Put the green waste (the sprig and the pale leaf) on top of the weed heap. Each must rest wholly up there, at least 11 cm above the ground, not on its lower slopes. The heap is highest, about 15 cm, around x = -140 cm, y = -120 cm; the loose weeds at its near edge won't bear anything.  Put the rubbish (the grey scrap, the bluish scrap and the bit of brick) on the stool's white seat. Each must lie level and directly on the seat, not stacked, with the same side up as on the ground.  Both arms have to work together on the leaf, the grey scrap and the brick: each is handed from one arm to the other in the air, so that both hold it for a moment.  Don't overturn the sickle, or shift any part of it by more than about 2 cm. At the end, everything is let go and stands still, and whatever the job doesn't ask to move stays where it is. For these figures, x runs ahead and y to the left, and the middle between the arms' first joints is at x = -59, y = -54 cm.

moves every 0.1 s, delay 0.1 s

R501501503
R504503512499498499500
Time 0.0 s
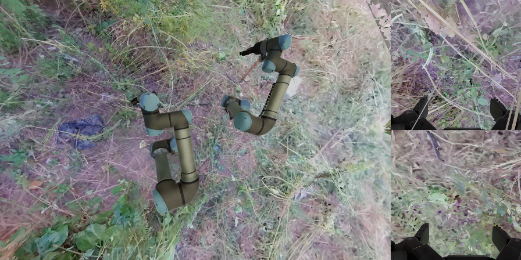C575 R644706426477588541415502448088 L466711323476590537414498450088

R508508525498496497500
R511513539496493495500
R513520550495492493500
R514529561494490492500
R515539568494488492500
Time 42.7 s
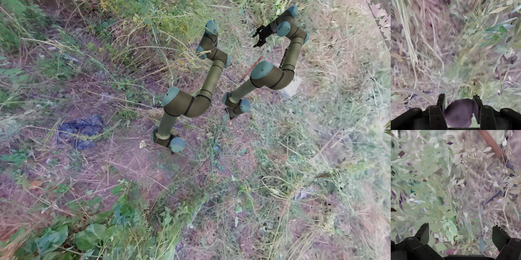C575 R678729471473596501509503401088 L593735433537591521450500587042

R385490473497483506500
R399491476498485505500
R410491468498486505500
R408489458498486505500
R385487440496481506500
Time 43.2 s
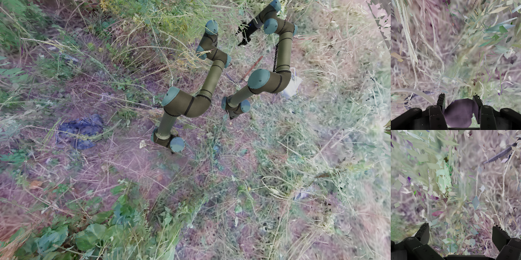C575 R635725460466594491531502405088 L593735433537591521450500587042

R411489444496485505500
R435492453496488503500
R461494470498493502500
R483498486499497501500
R497499497
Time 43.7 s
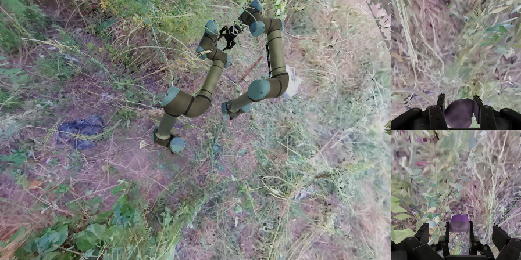C575 R601721439464591479550500413088 L593735433537591521450500587042

hold
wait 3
R496511498
R488533493
R485541491
R490527493
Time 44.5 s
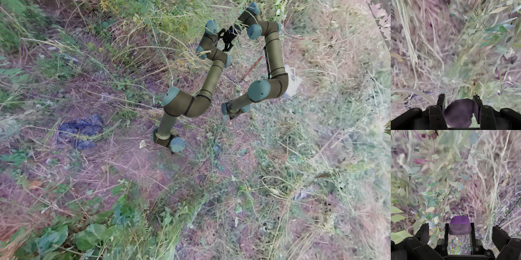C575 R598728437463591479550500413088 L593735433537591521450500587042

R497507498
hold
hold
hold
R499500500500500500460
R500500500500500500460
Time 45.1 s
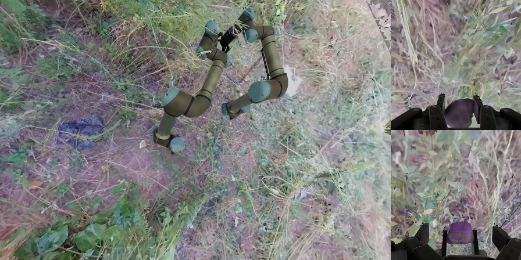C575 R597732436463591479550500413087 L593735433537591521450500587042

R500500500500500500460
R500500501501500500460
R500500501500500500460
R500500500500500500460
R500500500500500500464
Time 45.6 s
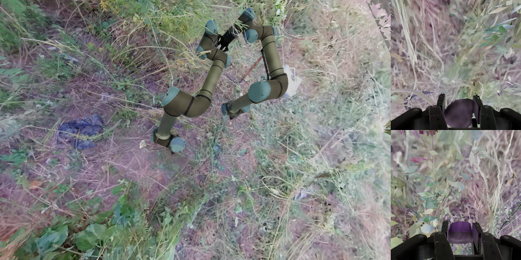C575 R597732436463591479550500413037 L593736433537591521450500587042

R500500500500500500464
R500500500500500500464
hold
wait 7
L500500500500500500540
L500499500500500500540
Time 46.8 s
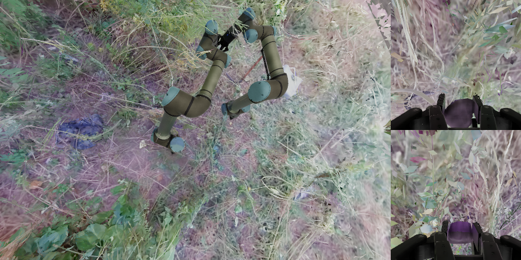C575 R597732436463591479550500413037 L593736433537591521450500587042

L500499500500500500540
L499499500500500500538
L499499500501500500525
L499499500501500500513
L497494499
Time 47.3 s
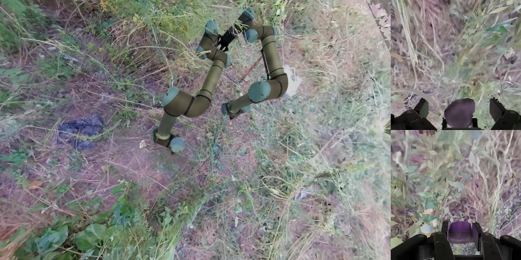C575 R597732436463591479550500413037 L593736433537591521450500587087

L495488498
L494484497
L494484497
L494484496
L493484497
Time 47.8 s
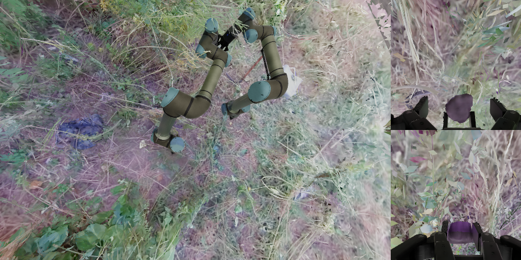C575 R597732436463591479550500413037 L591731432537591521450500587087

L495489498
L498495499
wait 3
R503501502
R511501508500502500490
R524503518499504500490
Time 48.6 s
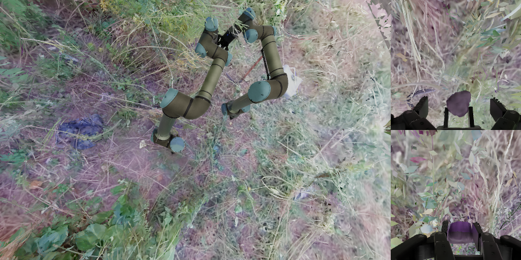C575 R597732436463591479549500413037 L589727431537591521450500587087

R539504526498507500490
R553505533497509501490
R566505537496511502490
R578505539496513503490
R590506537496514504490
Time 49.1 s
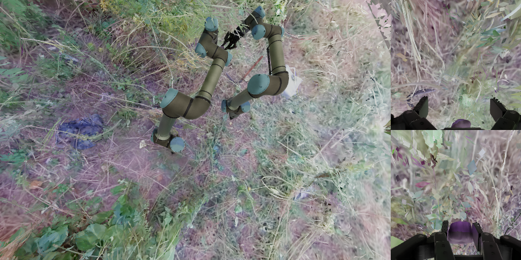C575 R619734450459589481538498407037 L589727431537591521450500587087

R601506532497516504490
R611506526497517505490
R618506518497518506490
R624506508497519507490
R627506496498520507490
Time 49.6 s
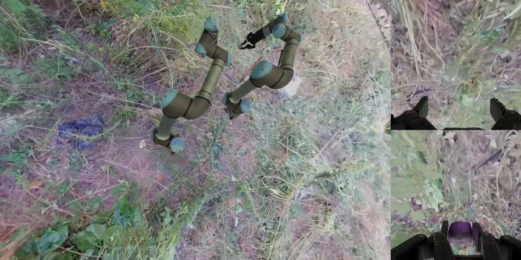C575 R668737463449585489513495401037 L589727431537591521450500587087

R628505484499520508490
R626505472500520508490
R622504461501520508490
R615504451502521508490
R607503443504520508490
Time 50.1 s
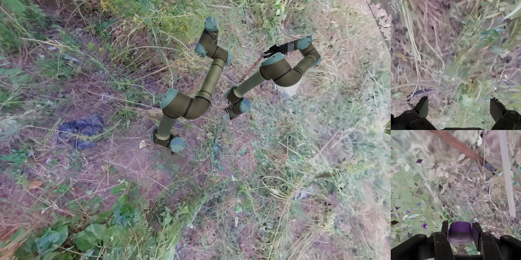C575 R726739452438578507481494402037 L589727431537591521450500587087

R597503437504520508490
R587502433505519506490
R575502431505518506490
R563501433505516505490
R552501438505514504490
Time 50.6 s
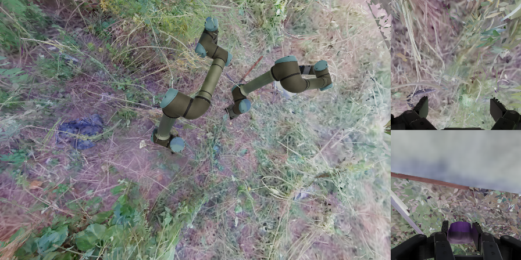C575 R768740423436570532453497412037 L589727431537591521450500587087

R542501445504512503490
R531501454504510502490
R521500465503507502490
R512500479502505501490
R505500491
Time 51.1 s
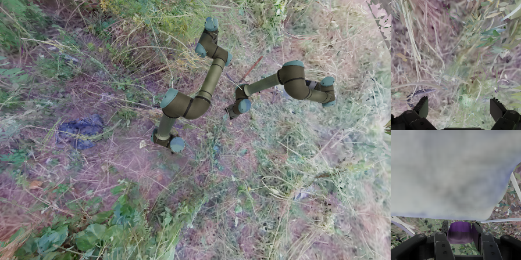C575 R784740401440565546439500420037 L589727431537591521450500587087

hold
hold
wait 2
R499504500
R500509500
R500512500
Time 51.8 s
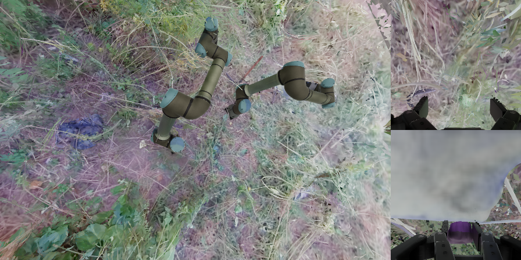C575 R785741399440565547438500421037 L589727431537591521450500587087

R501513500
R500512500
R500510500
R500508500
R501507500
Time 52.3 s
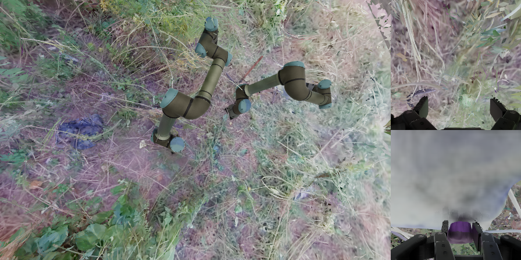C575 R785746399440565547438500421037 L589727431537591521450500587087

R501505500
R500502500
R500501500500500500540
R500500500500500500540
R501500500500500500540
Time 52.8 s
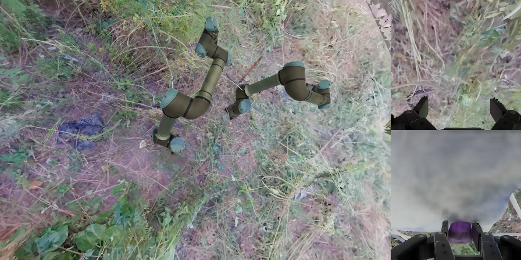C575 R785747399440565547438500421041 L589727431537591521450500587087

R501500500500500500540
R501500500500500500530
R500500500500500500518
R501494499500500500505
R502489499
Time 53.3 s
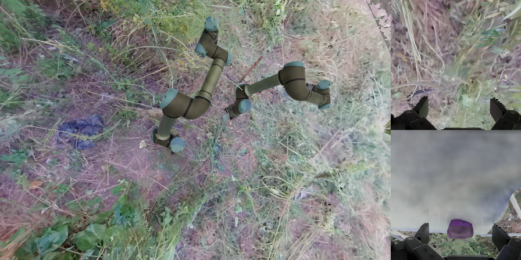C575 R785747399440565547438500421088 L589727431537591521450500587087

R503485498
R502485498
R502485498
R502485498
R502484498
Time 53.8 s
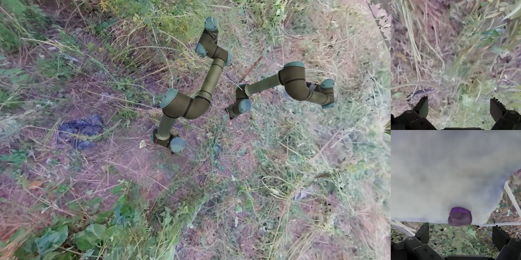C575 R786741399440564547438500421088 L589727431537591521450500587087

R502485497
R501490498
R501496499
hold
hold
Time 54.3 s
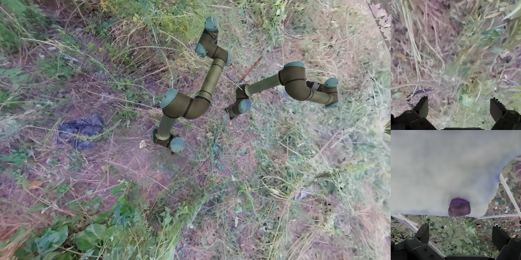C575 R787736398440565547438500421088 L589727431537591521450500587087

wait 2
L491503503500499501500
L467511511500498502500
L430523520500496505500
L392536525500495507500
L359546523500494509500
L401533514500496506500
L386538506499495507500
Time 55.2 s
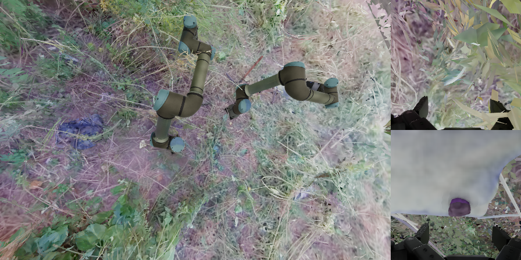C575 R787736398440565547438500421088 L549739440527593524445495583087

L355547494497494509500
L371542493497495508500
L367543477497495508500
L346550457495494508500
L363544460496494507500
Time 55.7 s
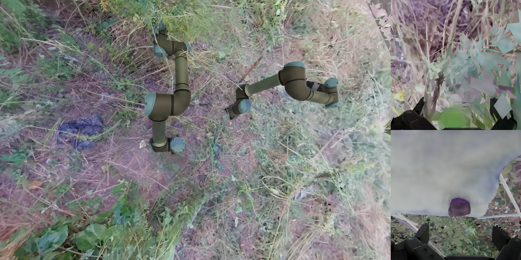C575 R787736398440565547438500421088 L492757435514597522439491579087

L371543446494495506500
L361549424493495506500
L377541431494495505500
L394540423494496503500
L394542406493496503500
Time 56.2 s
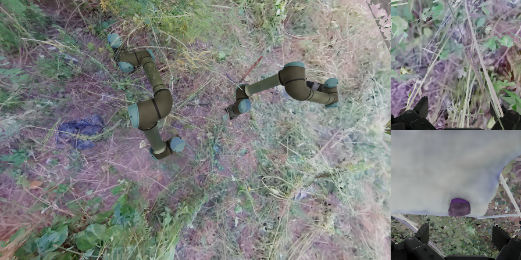C575 R787736398440565547438500421088 L431777407503599514434492574087

L407537416493496502500
L428532419494497501500
L433532413494497500500
L422538391493496500500
L448528417494497500500
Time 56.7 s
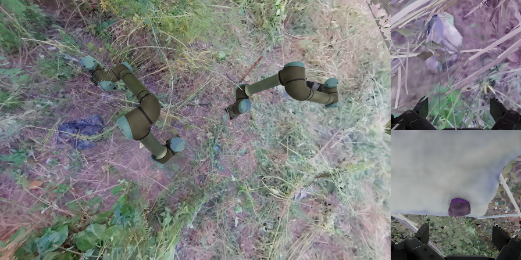C575 R787736398440565547438500421088 L391793365500600504430497571087

L471518448497498500500
L488509477
L498504494
hold
hold
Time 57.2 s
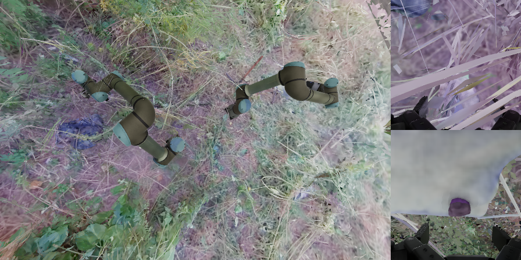C575 R787736398440565547438500421088 L380798347500600500428500569087

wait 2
L500506500
L500511500
L500515500499501500500
L500516500
L500516500
L500516500
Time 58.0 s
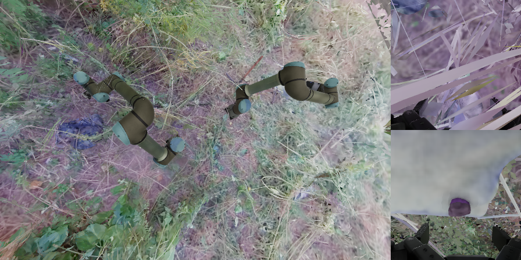C575 R787736398440565547438500421088 L380803347500600500428500570087

L500515500
L500515500
L501515500
L501515500
L500510500
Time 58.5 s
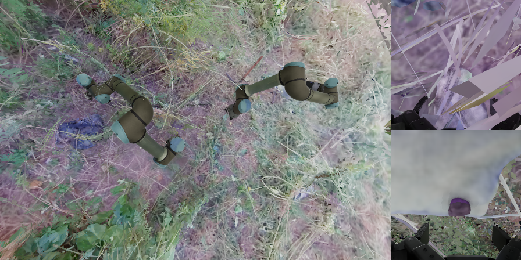C575 R787736398440565547438500421088 L380810347500600500428500570087

L500508500
L500508499
L500506500
L500504499
hold
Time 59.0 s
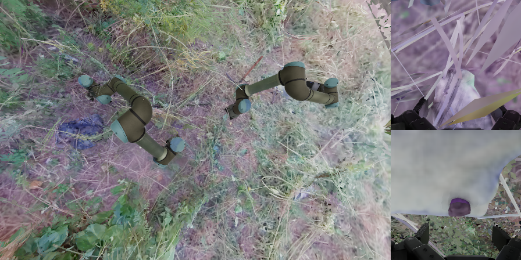C575 R787736398440565547438500421088 L380813347500600500429500570087

hold
L500501500500500500460
L500501500500500500460
L500501500500500500460
L500501500500500500460
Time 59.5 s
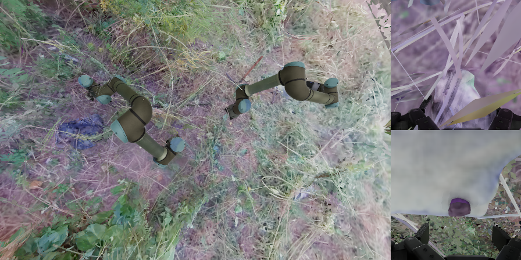C575 R787736398440565547438500421088 L380813347500600500429500570077

L500500500500500500460
L500500500500500500460
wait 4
L500494499
L500489499
L500483500
L498480501
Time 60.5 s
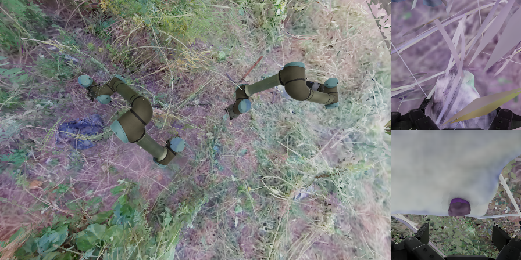C575 R787736398440565547438500421088 L381812347501600499429501570077

L499480501
L499480501
L499486501
L498491502
L499496501
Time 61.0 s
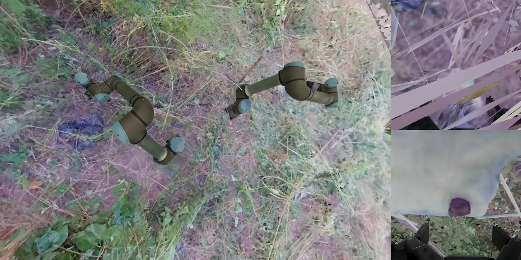C575 R787736398440565547438500421088 L381805347500600499429501570077

L499496501
L499497501
L499497501
L499497501
L499498501
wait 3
